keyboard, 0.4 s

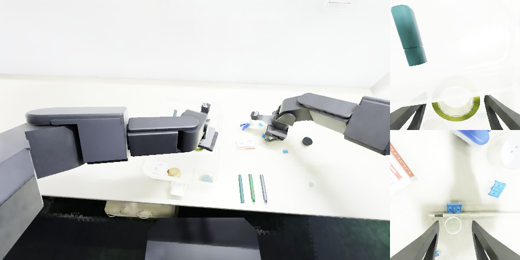R 301 623 348, 0 100 2, 40 -1 91, 43. L 4 547 280, 5 98 17, 94 1 -33, 76. Base. Camera 645, -1 86 52, 100 1 0

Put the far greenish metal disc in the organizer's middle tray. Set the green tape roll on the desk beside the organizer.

R> a1 f1 x35 L> x28
